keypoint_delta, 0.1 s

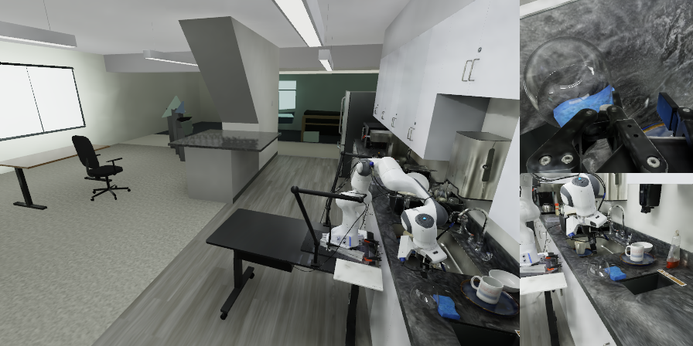R 793 848 1025, 32 93 20, 50 -34 79, 42. Camera 1137, 0 32 95, 100 0 0

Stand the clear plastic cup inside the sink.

R491502482507497507500499501
